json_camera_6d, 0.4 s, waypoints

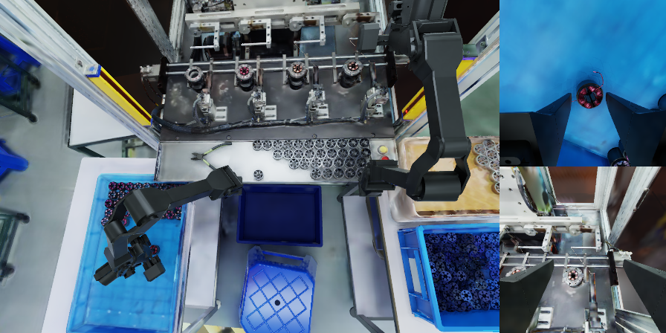R 360 -348 695, 7 -56 83, 99 -2 -10, 86. L -357 308 979, 1 22 98, -55 -81 19, 43. Camera 1022, -11 -28 -95
{"right": {"position": [0.360, -0.348, 0.695], "rotation": [-0.074, -0.831, -0.551, 0.995, -0.021, -0.102], "gripper": 0.086}, "left": {"position": [-0.357, 0.308, 0.979], "rotation": [-0.832, 0.543, -0.114, -0.554, -0.811, 0.188], "gripper": 0.043}}

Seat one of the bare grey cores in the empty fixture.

{"right": {"position": [0.360, -0.348, 0.695], "rotation": [-0.074, -0.831, -0.552, 0.995, -0.021, -0.102], "gripper": 0.086}, "left": {"position": [-0.359, 0.300, 0.952], "rotation": [-0.833, 0.542, -0.112, -0.554, -0.812, 0.187], "gripper": 0.044}}
